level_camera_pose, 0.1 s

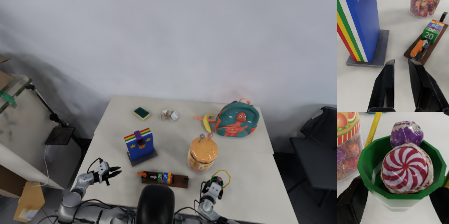R 279 959 295, 51 37 78, 84 -2 -54, 62. L -238 903 349, 82 36 45, 49 -3 -87, 15. Camera 1030, 2 77 64, 100 -3 0
R570740324551537578584498446062 L440726337582536545549497413015

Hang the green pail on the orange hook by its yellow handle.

R565735321533536587594500465021
